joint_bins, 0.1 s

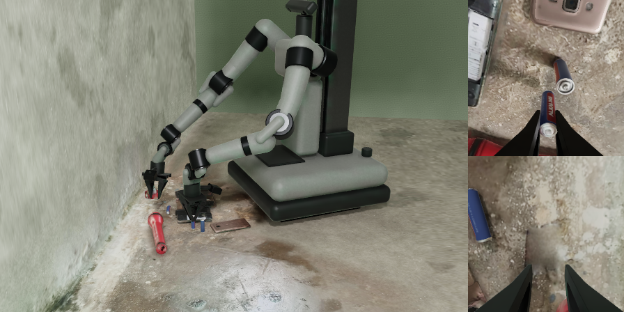R joints -36 8 -45 -35 -4 22 -38, 530 -143 39, 17 23 -96, 88 -48 4, 29. L joints -24 18 -33 -68 -85 -55 -59, 448 128 58, 0 0 -100, -19 98 0, 13. Camera 839 1715 882, -30 -89 -34, -95 32 0

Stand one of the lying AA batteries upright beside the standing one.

128 131 121 122 133 127 127 86 128 126 128 130 126 128 129 0
